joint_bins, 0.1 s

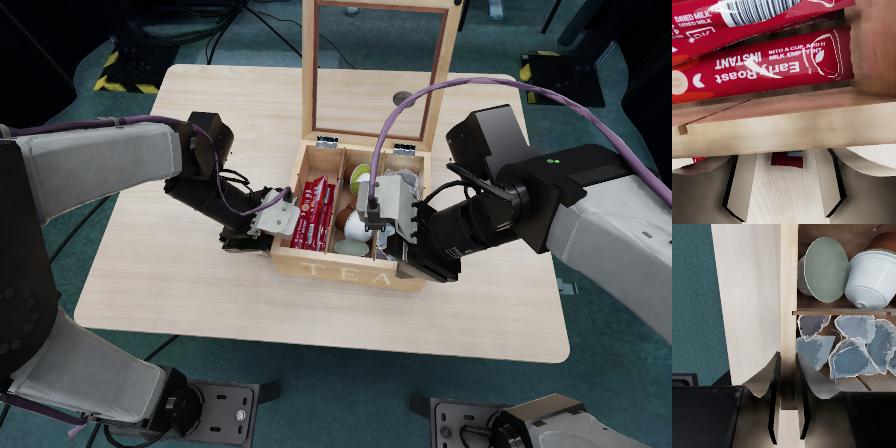R joints 20 79 53 -52 -38 -60, 206 -73 98, -6 64 -77, 99 -7 -13, 12. L joints -3 103 57 -51 39 103, 267 137 19, -12 -63 -77, -98 21 -2, 48. Camera 60 -3 560, 41 6 -91, 7 -100 -3

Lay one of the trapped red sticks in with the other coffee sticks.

128 128 128 128 128 128 0 128 128 128 128 128 128 140
